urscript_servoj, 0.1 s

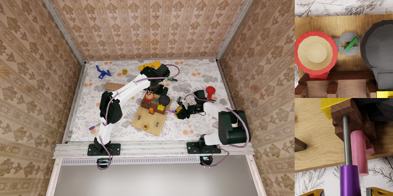R joints 5 80 32 -28 -54 -44, 212 -154 72, 7 81 -58, 84 -36 -41, 33. L joints -48 120 116 -72 -7 -24, 322 -24 167, 25 -11 -96, -40 -92 0, 92. Camera -169 16 958, 49 2 -87, -1 -100 -3
servoj([0.0849, 1.3994, 0.5581, -0.4888, -0.9418, -0.7640]) # right
rq_move(165) # right
servoj([-0.8406, 2.0866, 2.0310, -1.2490, -0.1192, -0.4117]) # left
rq_move(2) # left

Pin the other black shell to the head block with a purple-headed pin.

servoj([0.1154, 1.4005, 0.5476, -0.4168, -0.9232, -0.7209]) # right
rq_move(0) # left
